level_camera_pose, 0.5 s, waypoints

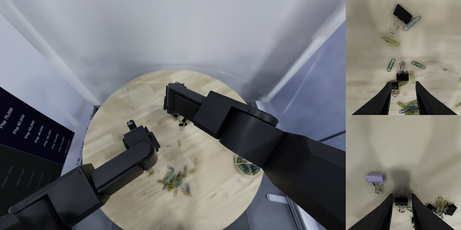R 9 630 360, 1 100 1, 100 0 -6, 28. L -107 587 161, -1 100 3, 86 -1 51, 36. Base. Camera 645, -1 87 49, 100 1 0
R502658340501600501600500494028 L473647290499600503586499551036 B500500500

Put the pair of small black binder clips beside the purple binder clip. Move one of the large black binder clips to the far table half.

R500653337501600501600500494029 L474651290499600503586499551037
